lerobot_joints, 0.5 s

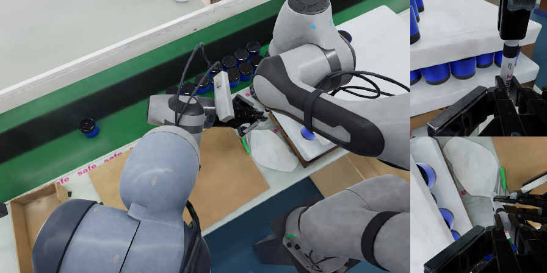R joints -6 -35 2 -154 1 119 16, 343 -331 263, -1 -1 -100, 35 94 -1, 14. L joints -65 32 22 -110 -102 112 -45, 344 -324 187, -35 -87 -33, -93 38 0, 13. Camera 74 23 970, 35 -19 -92, -48 -88 0
{"right_j1.pos": -6.0, "right_j2.pos": -35.4, "right_j3.pos": 1.8, "right_j4.pos": -154.3, "right_j5.pos": 0.6, "right_j6.pos": 118.9, "right_j7.pos": 15.5, "right_grip.pos": 16, "left_j1.pos": -65.0, "left_j2.pos": 31.9, "left_j3.pos": 21.7, "left_j4.pos": -109.6, "left_j5.pos": -101.6, "left_j6.pos": 112.3, "left_j7.pos": -44.8, "left_grip.pos": 15}

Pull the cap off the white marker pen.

{"right_j1.pos": -8.0, "right_j2.pos": -36.6, "right_j3.pos": -2.3, "right_j4.pos": -145.9, "right_j5.pos": -1.9, "right_j6.pos": 110.4, "right_j7.pos": 11.0, "right_grip.pos": 0, "left_j1.pos": -64.8, "left_j2.pos": 32.8, "left_j3.pos": 21.7, "left_j4.pos": -109.5, "left_j5.pos": -101.6, "left_j6.pos": 112.6, "left_j7.pos": -44.6, "left_grip.pos": 0}
